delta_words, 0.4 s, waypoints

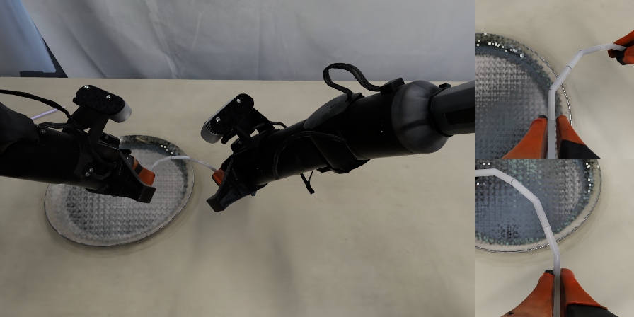R -21 376 336, -59 72 37, 55 2 84, 4. L -135 356 316, 44 77 47, 80 -10 -59, 4. Camera 470, 1 71 71, 100 -1 0

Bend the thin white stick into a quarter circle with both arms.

R up 1 tipaway 0 close 4 L left 4 away 4 tipaway 1 close 4
